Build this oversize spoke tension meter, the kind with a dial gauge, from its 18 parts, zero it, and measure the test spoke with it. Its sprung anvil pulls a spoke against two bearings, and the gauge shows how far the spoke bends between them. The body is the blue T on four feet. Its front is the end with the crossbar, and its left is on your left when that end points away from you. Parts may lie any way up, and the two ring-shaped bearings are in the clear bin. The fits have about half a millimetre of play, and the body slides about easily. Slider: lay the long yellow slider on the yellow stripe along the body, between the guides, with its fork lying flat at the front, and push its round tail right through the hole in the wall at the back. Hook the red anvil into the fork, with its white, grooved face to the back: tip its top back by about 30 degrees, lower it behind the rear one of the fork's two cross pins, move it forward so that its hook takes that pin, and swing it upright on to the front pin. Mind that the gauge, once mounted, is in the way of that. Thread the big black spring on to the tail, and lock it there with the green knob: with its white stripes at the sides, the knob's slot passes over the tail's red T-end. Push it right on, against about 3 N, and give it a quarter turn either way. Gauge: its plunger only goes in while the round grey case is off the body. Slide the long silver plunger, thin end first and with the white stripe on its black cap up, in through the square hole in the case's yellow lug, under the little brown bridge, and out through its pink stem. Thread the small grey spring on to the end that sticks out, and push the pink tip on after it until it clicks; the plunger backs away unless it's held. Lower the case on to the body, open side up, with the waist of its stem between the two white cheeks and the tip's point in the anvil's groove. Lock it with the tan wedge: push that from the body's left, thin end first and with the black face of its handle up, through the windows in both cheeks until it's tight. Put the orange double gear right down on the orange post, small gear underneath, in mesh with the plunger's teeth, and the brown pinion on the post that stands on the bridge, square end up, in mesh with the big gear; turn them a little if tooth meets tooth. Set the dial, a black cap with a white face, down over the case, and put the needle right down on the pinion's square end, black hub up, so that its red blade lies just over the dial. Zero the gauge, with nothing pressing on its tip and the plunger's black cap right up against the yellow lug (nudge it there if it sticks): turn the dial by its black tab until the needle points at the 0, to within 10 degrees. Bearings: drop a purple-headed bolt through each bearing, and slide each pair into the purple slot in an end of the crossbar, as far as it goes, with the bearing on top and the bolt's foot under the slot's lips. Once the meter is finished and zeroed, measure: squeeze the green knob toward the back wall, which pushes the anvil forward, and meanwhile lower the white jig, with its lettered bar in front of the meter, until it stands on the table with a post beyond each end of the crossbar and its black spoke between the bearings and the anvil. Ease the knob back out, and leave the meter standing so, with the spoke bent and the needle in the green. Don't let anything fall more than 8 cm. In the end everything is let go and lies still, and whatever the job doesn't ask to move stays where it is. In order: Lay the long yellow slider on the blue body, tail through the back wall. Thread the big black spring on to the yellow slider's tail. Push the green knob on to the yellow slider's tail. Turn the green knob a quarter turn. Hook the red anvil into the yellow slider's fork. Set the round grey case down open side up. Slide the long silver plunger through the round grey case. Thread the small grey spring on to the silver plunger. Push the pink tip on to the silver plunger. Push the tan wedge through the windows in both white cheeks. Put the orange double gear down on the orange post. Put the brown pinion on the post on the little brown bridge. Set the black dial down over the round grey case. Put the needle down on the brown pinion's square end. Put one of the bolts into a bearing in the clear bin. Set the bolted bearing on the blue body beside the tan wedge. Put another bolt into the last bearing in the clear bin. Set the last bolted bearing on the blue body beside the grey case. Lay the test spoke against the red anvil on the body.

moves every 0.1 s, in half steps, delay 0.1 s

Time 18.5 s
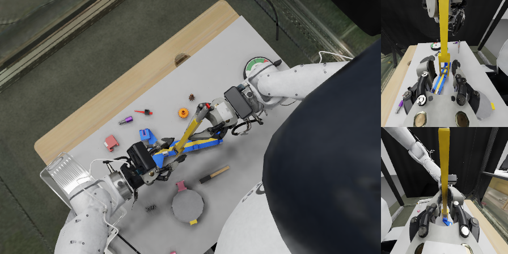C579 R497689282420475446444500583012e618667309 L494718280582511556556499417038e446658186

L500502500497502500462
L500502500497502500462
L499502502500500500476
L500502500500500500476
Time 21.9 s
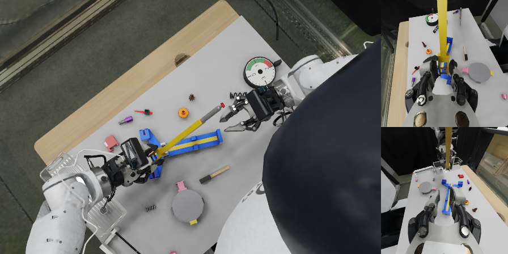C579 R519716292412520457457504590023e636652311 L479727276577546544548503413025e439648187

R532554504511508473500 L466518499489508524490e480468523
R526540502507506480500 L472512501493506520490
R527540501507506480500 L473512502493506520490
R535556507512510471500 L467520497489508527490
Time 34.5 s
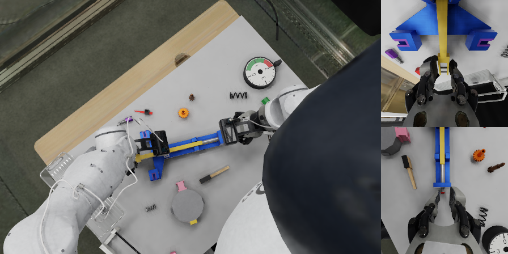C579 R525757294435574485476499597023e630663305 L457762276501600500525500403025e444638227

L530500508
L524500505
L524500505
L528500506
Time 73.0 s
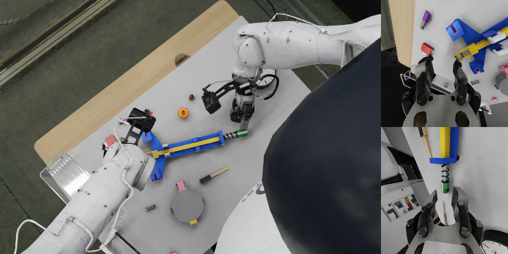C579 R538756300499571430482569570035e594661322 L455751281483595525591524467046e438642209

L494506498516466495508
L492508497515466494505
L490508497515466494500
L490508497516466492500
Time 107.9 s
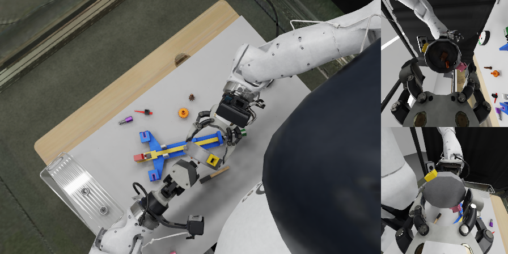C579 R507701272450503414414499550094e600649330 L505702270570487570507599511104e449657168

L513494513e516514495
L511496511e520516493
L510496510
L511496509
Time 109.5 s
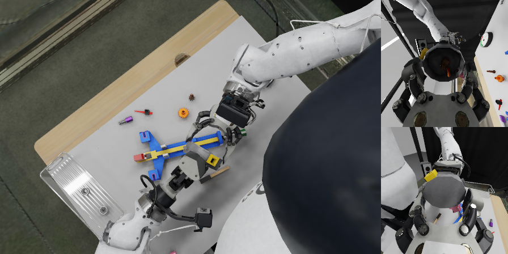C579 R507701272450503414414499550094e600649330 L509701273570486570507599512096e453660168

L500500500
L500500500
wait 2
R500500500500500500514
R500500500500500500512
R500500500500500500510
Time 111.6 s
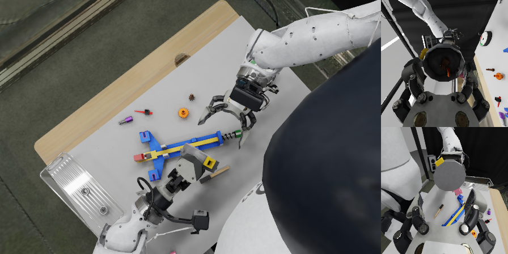C579 R517704283449508414414501551105e607644331 L506702271570488570506599511096e452659166

R552528517512506484500e539468505 L503524482480502507490e502490474
R563534520513506483500e543464503 L503524480480502507490
R563534520515504484495 L502526481478502509490
R561534522515506484495 L505528481476502509490
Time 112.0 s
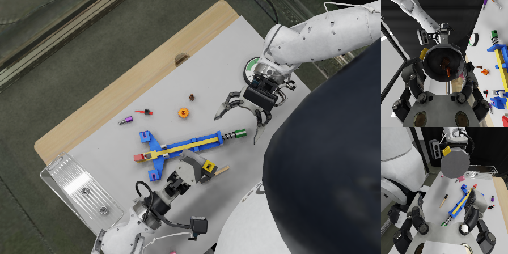C579 R528710286448522417416506554103e615639331 L506707268571503570500600495096e451656163

R560532521513508483500 L506528479476502509490
R561532519512508484486 L506528482477502507490
R561532519512508484487 L506528482476502509490
R561536519515508484492 L503526482477502510490
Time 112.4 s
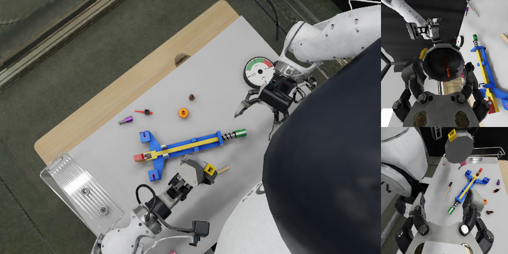C579 R540718290447536423420511559089e624635329 L507714265571520567494597477096e449653161

R561534519514508485486 L503524482478500509490
R563534520514508485487 L503526482476500509490
R563534520513510483492 L506526482476500509490
R562534517512510484500 L505524484477500510490
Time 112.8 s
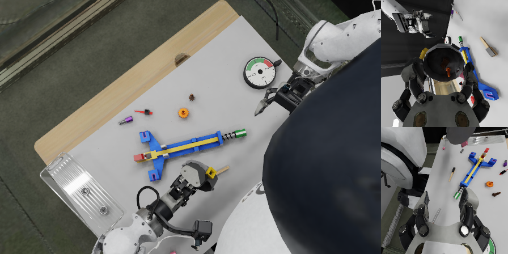C579 R551724294448548430424512564076e632631326 L507719262569535563489592462096e448650160

R562534517514510485500 L506526482477500510490
R563536516514510485500 L503526482477500510490
R563534516512512484484 L503526482477500510490
R565536517512512484484 L505526484477498510490
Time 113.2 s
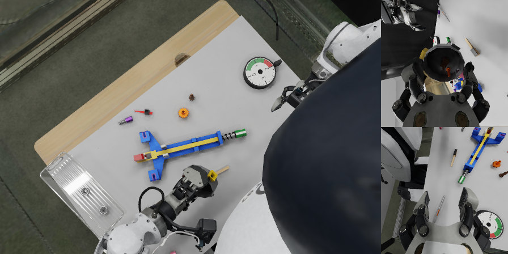C579 R565732298449562440432513572069e639627321 L507726258565552555481581445096e447649160

R563534516513512487491 L505524484478498509490
R565534514513510487487 L508524483478500509490
R566536516514512485488 L505526484477498510490
R565536517514512485493 L507524485477498510490
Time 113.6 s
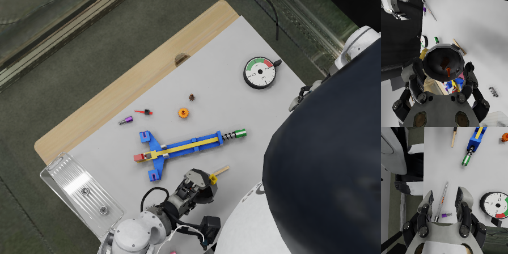C579 R576738302450571450438512578052e643625318 L507732255560564547477571433096e447650161

R565534514513512487500 L507524485477498510490
R566534516513512487500 L507524485477496510490
R569536515514512485500 L505526484478496509490
R568536517514514485490 L506526482478498509490
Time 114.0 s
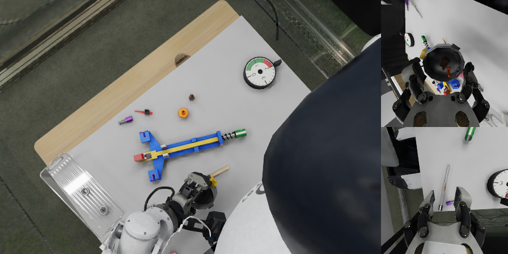C579 R590746306454581463447508584048e647622314 L508738251553577535475554420096e448653163

R568534517513514487490 L503528482479498511490
R569534515514514488494 L504526485479496511490
R569536515514514488500 L505526484476496512490
R570536514511514489500 L503528482477496513490
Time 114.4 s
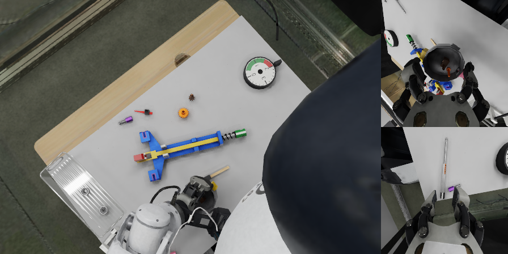C579 R602753310457587477456502590039e648621313 L508744247545586523473537411096e450657167

R567536514511514489500 L503528482479496511490e506518528
R541520506508508493500 L505534476473494515490e504520538
R517506498 L501540476470494520490
R504502498 L505542476469496517490
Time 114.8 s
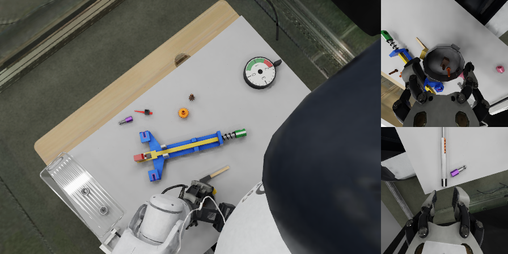C579 R610757312460590484461499592039e648622313 L509751243535593508476517404096e451661175

R504502498 L495544476471498521490e482498592
R504500498 L495526486483500515490
L496522495494502505490
L498528496e494496531
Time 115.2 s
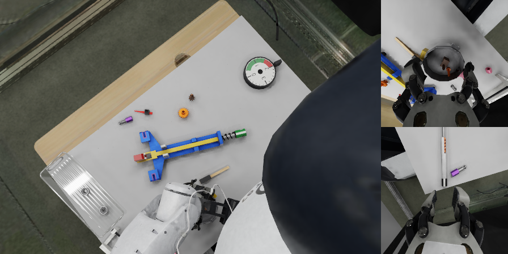C579 R611757312460590484461499592039e648622313 L509757241527596495476502403096e449661188

L499530494496500502490e492492537
L496524495496502505490
L495516496
L498514496
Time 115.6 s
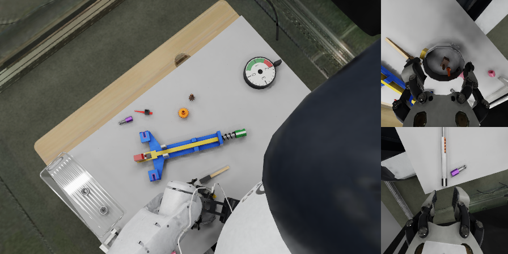C579 R611757312460590485462499592039e648622313 L509762240525597494477500403096e448660193

L500514497e490486533
L501514496e487482540
L493514500
L497514498
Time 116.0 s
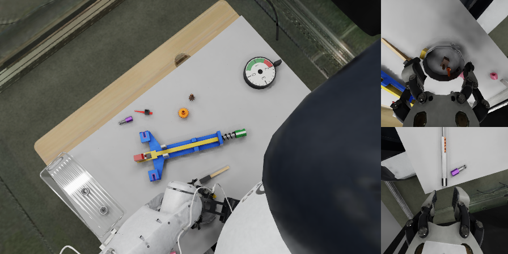C579 R611757312460590485462499592039e648622313 L509764240525597494477500403096e447659197

L500508497
L500506497e496494512
L500506497e496494512
L498506496
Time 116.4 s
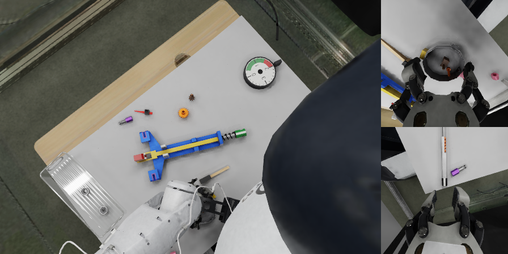C579 R611757312460590485462499592039e648622313 L509765240526596493476500403096e447658199

L498506496
L498504496
L498504496
L498506496
L498506496
L498506496
L498506496
L498506496
L498506496
L500502497
L500500497
hold
Le496494512
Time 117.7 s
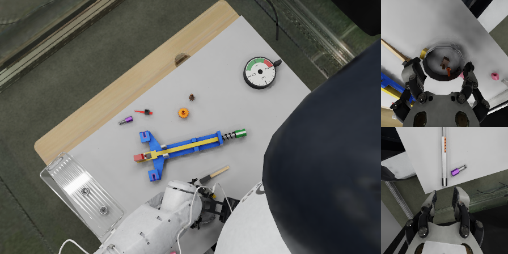C579 R611757312460590485462499592039e648622313 L509765240525597494476500403096e447658200

L500502497500500500514e496494512
L500502497499502502514
L500502497499502502512
hold
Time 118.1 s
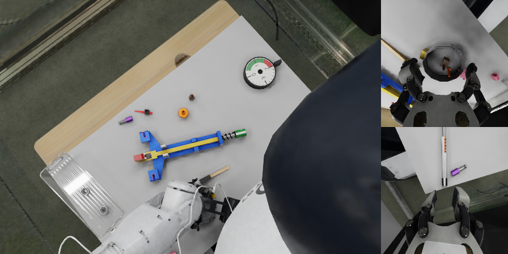C579 R611757312460590484462499592039e648622313 L509765240525597494477500403109e446657201

L498500496
L498500496
L498500496
L498500496
L498500496
L500500497
hold
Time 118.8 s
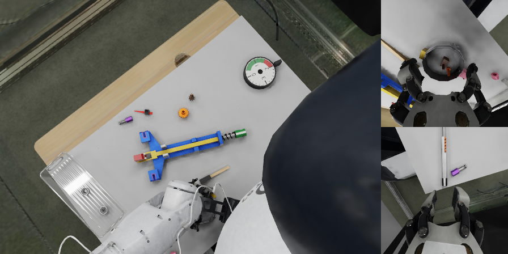C579 R611757312460590484462499592039e648622313 L509765240525597493476499403109e446657201

hold
R494514498 L497482500
R491524495 L493468502
R488526496 L491466508
R491522495 L492472507e479470514
R494516498 L495480504e483470522
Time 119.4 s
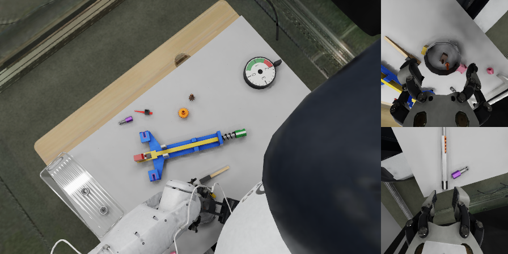C579 R609762311460590485462499592039e645626316 L508759240525596493477499403109e444654201

R494514498 L492490504
R494512498
R492512497
R494514498 Le495488519
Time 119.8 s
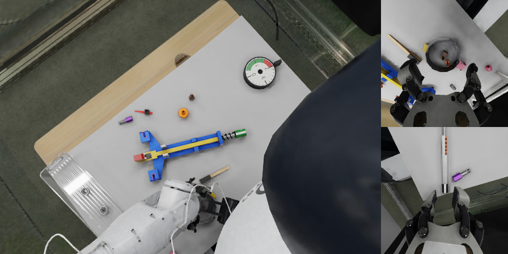C579 R608764311460590484462499592039e643628317 L507757240525597493476499403109e442651203

R493514500 Le495484524
R493512500
R496506499
hold
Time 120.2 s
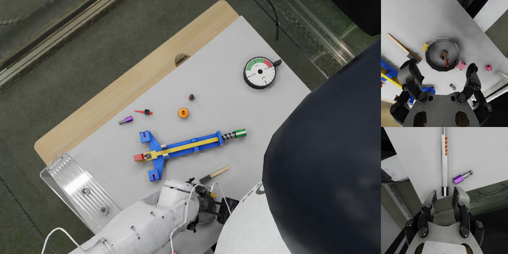C579 R607766310460590484461499592039e642630318 L507758240524597493476499403109e441649206

L504500501
hold
hold
hold
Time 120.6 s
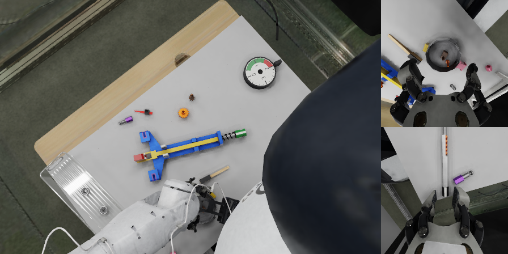C579 R607767310460590484462499592039e642630318 L507757240525597493476499403109e441649206

hold
R499500502500498500495
R499500502500498500495
R499500502500500500494
R499500502500500500494
R499500502500500500494
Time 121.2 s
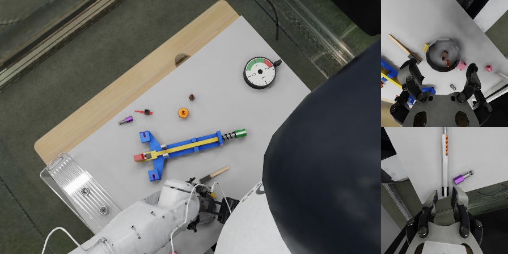C579 R607767310460590484461499592031e642630318 L507757240525597493476499403109e441649206

R499500502500500500494
R497500500500500500494
R497500500500500500494
R499500502500500500494
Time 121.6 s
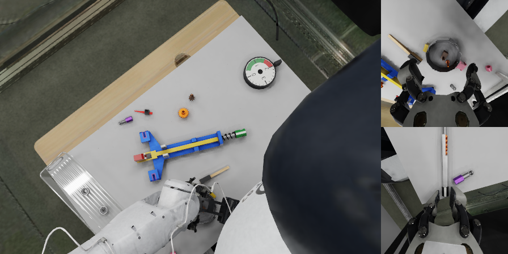C579 R607767310460590484461499592023e641630318 L507757240525597493476499403109e441650206

R499500502500500500494
R499498502500500500494
R499498502500500500494
R499500502500500500494
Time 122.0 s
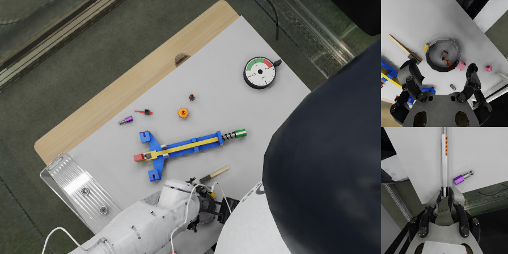C579 R607767310460590484461499592016e641630318 L507757240525597493476499403109e441650206

R499500502500500500495
R499500502500500500495
R499500502500500500507
hold
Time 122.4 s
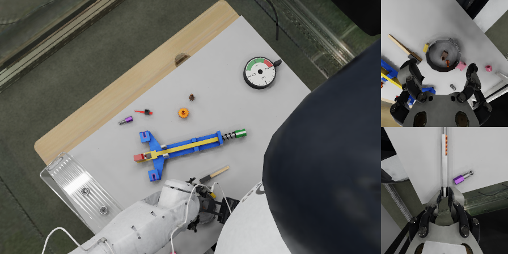C579 R607767310461590484461500592016e642630318 L507758240525597493476499403109e441649205

hold
hold
R499474502 L492494494504484495500
R499448502 L487486487509468492500
R473454492502496501500 L484486478510462490493
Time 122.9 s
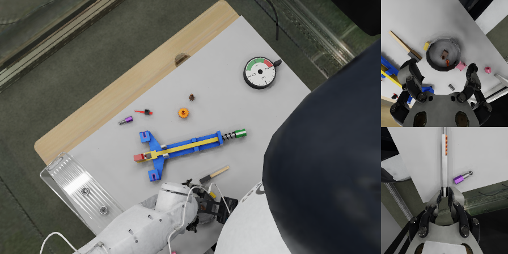C579 R608762310461591483461500592016e643628317 L505757240528596500488503401109e440648200

R445474480502490501500 L487488477509464489493
R428490472499486504500 L487494480506470489478
R429502471499486504500 L490498487505474491481
R430506469499486502500 L491500488505476491489
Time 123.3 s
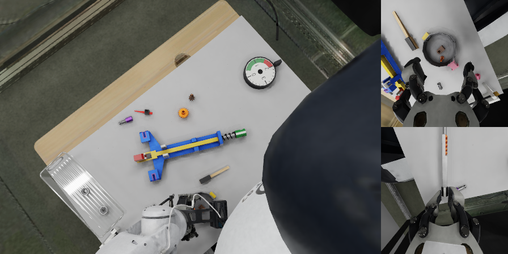C579 R596760305462590480453500589016e644626317 L503755236533594512511508401086e437646188

R430506469499486502500 L493502487506478489480
R430506469499486502500 L491502485506476489482
R433506469499486502500 L488504486505476491489
R430506469499486504500 L485506486503478490482
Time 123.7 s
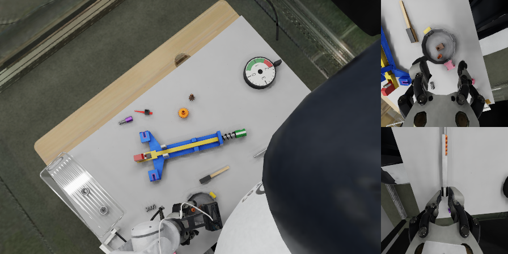C579 R583761300464590476445500583016e638632321 L501756234538590522529511405067e437644180

R429506468499486504500 L485506486503478490484
R432506468499488502500e470536510 L484508488503476490491
R433506469499488502500e470536507 L488508486504476488483
R434508464499486502500 L485510486504478488484
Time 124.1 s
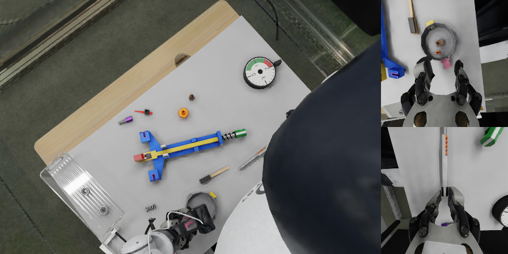C579 R570763295465590474438499579016e631637324 L499757232541586530543510411049e437643175

R436508466497486500500 L487510485501478488490
R439506471499488502500 L487512487501480488483
R449506478500490503500 L489512489501484488484
R457504480499492502500 L487512490502486491491
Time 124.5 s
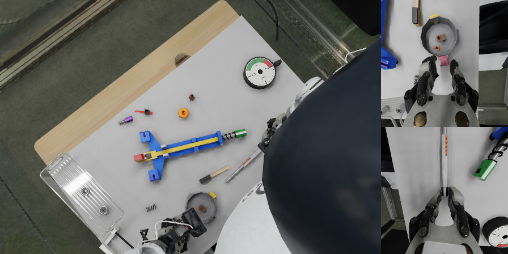C579 R558764288467589470431499573016e623644326 L498759229544582538557507418026e438643171

R467504484500492500500 L489508494502490494500
R470502490500494500500 L492506494501492496500
R479502491 L494504498501492496500
R490502497e501508496 L494508495502492494494
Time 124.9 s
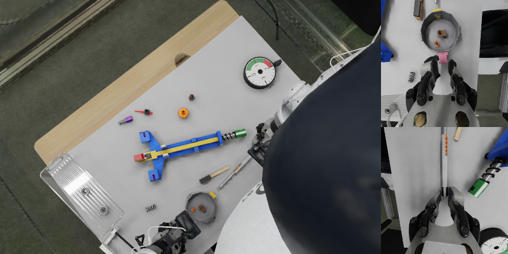C579 R552765285469589468428500569016e618647326 L496760228545579542563505423021e439644169

L492510494502490494494
L492512494500490493500
R506500499 L494512495502490491500
R504500501 L492512494500490493500
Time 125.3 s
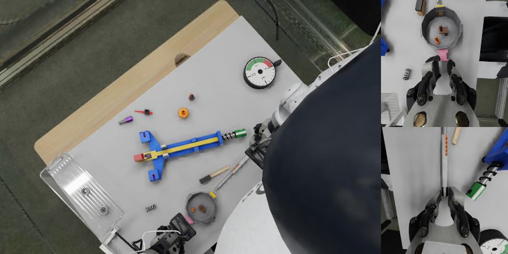C579 R551765285468589468428500569016e618648326 L495763226546575546569502428016e440645168

L494510495499490494500
L496504499501494496500
hold
hold
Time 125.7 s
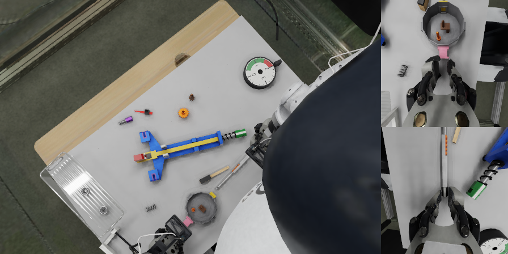C579 R551765285468589468428500569016e618648326 L494764225546574548573499431016e441646168

hold
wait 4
R496502495499498502500
R492504491
R485504483
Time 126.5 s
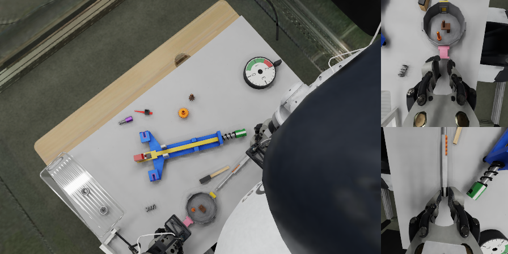C579 R550765285468589467428500569016e617648326 L494764226546574549573499431016e441646168

R480504480
R475502476
R472500474
R470500470
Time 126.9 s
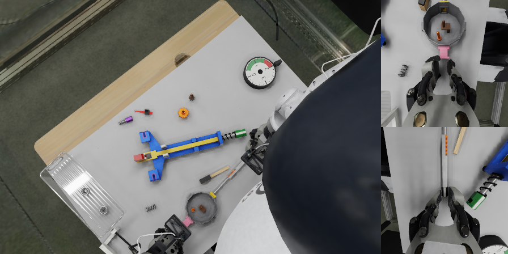C579 R547766281468589467427500569016e614651325 L494764226546574549573499431016e441646168

R470498470
R474498472
R477500477
R480500480
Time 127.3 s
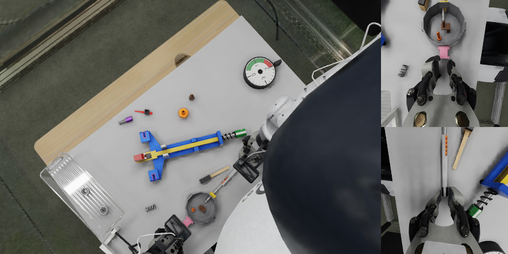C579 R541766275468589467427499569016e610654325 L494764226546574549573499431016e441646168

R489500489
R490500493
R492500491
R489500489500498500500
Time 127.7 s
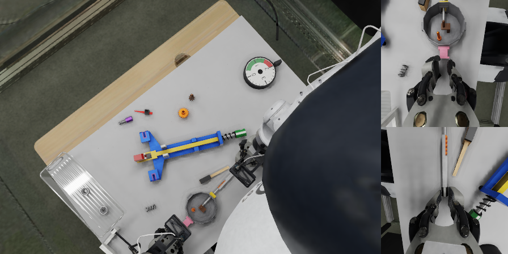C579 R539766273468589467427499569016e608656324 L494764226546574549573499431016e441646168

R487500487
R486500489
R492500494
R497502498e505506494
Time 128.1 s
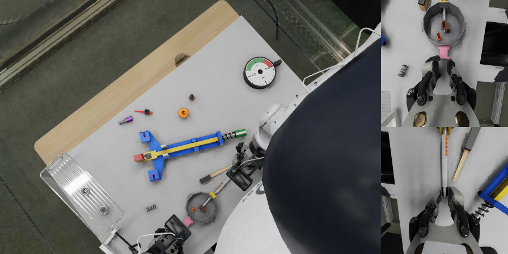C579 R537766271469589467426499568016e607657324 L494764226546574549573499431016e441646168

Re506506495
hold
hold
hold
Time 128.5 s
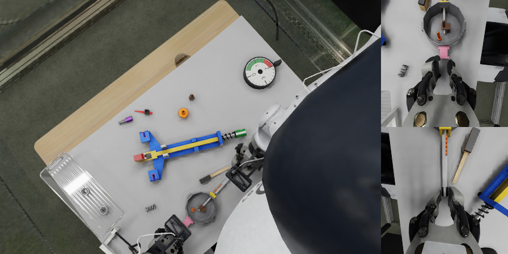C579 R537766271469589467427500568016e607657323 L494764226546574549573499431016e441646168

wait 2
R498498499502502501500
R498498496503504502500
R495498491
R494498488500502503500
R488498486
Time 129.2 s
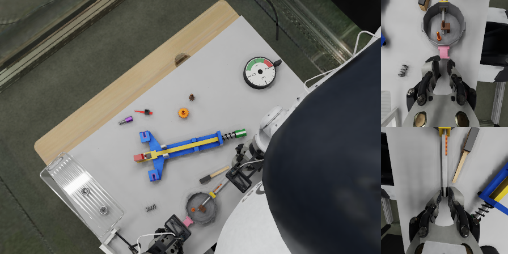C579 R536766270467589469428497570016e607658323 L494764226546574549573499431016e441646168

R486498482
R483498482
R483498482
R485500483
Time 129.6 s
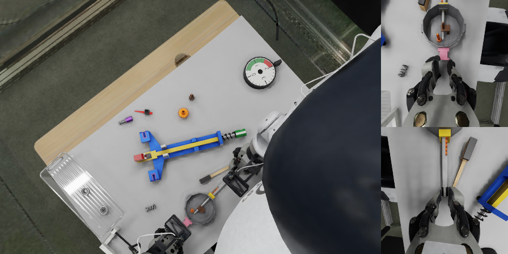C579 R534766267466589469428497569016e606659322 L494764226546574549573499431016e441646168

R484498485
R485498486
R485500486
R489500489
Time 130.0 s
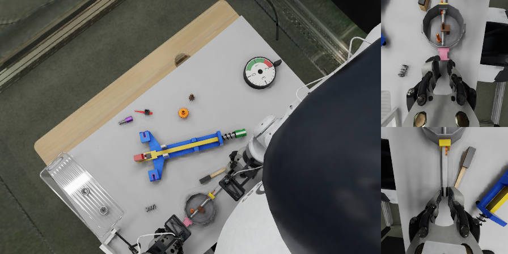C579 R531766265466589469428497569016e604661321 L494764226546574549573499431016e441646168

R489498489
R489498489502500501500
R490498487
R493498490
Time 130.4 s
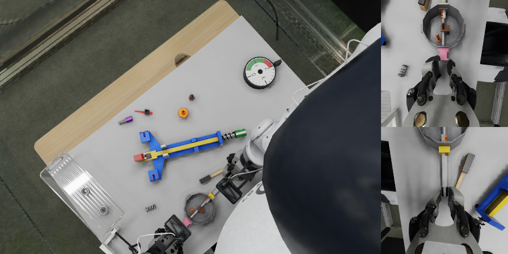C579 R530766263466589470428496570016e602662320 L494764226546574549573499431016e441646168

R496498495
hold
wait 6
R487500487
R477500477
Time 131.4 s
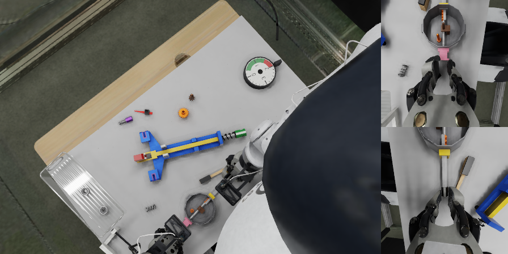C579 R528766262466589470428496569016e601663320 L494764226546574549573499431016e441646168

R474500472
R477502475
R478502476
R483502479
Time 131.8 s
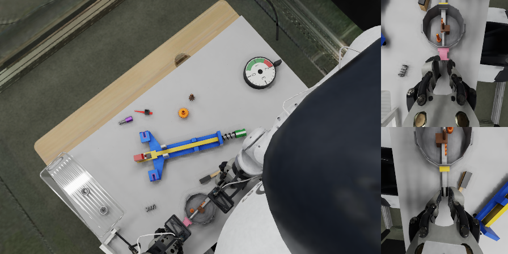C579 R523766257466589470428496569016e596666318 L494764226546574549573499431016e441646168

R485500483
R492500491
R493502492
R493502492
